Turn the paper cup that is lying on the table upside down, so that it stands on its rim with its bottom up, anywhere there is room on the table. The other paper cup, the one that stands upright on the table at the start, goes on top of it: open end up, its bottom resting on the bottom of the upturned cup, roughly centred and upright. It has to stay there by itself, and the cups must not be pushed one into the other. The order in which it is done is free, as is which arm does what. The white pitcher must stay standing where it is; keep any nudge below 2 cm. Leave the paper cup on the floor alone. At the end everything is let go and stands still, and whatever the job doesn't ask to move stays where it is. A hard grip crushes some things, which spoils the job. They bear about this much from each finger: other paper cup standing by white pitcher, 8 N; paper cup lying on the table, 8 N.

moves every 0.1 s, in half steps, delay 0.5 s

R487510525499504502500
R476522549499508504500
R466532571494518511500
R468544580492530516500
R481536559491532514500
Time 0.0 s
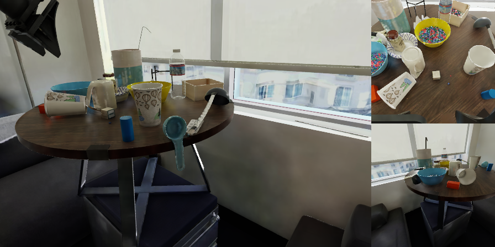C522 R414507394540567562580508441074

R482540551490540516500
R479542548490544518500
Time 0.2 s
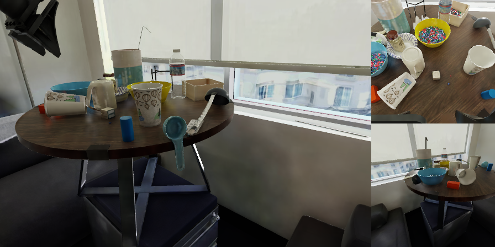C522 R412507396541567562580507440074

R480540538488536515500
R477556536485538518500
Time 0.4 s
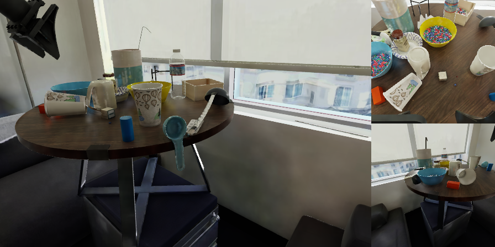C522 R409510404539569560579509439074

R477566534482540521500
R482556528485534518500
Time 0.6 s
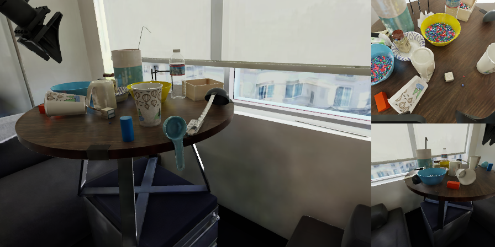C522 R407512410543572555572510431074

R479566529484536520500
R481574525483538519500
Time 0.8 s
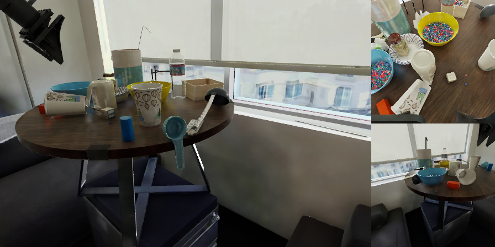C522 R405515415544574551566512426074

R486564523484532516500
R485572518484530516500
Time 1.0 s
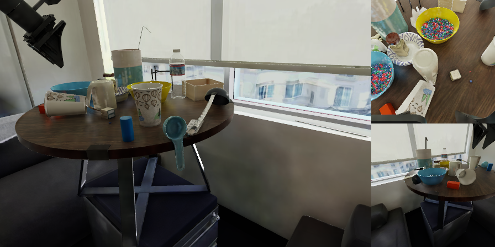C522 R405517418545576547561512421074

R487570506484528516500
R493564508485526514500
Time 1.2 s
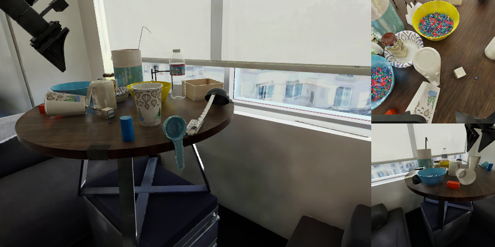C522 R403522422545580540552513416074

R493558508487522512500
R494554500488518511500
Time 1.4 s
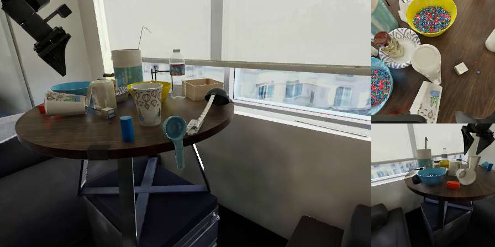C522 R403525426546581537547513413074

R493548495488514509500
R494544494489510507500
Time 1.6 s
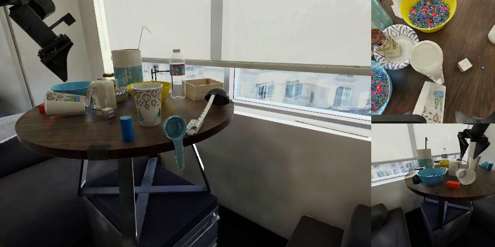C522 R403530427545584530540512409074

R498540495489508507500
R498540495489508507500
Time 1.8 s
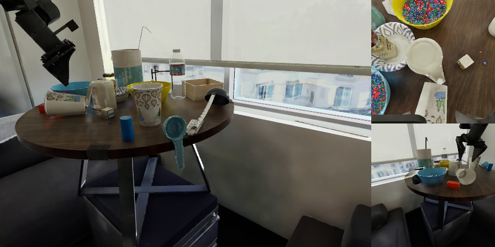C522 R403533429544586527535512407074

R498540495492508506500
R498540495492508506500
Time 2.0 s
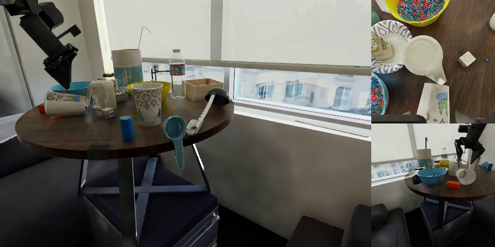C522 R403535429544587525532511406074

R498536493492506506500
R496536492490504505500
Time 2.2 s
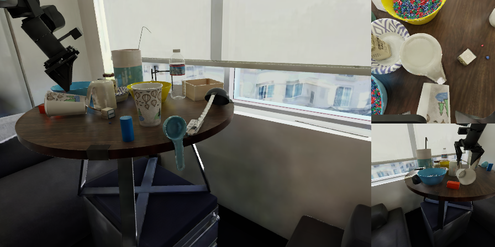C522 R403537430543587524530511405074

R496532492492504506500
R496528492492502504500
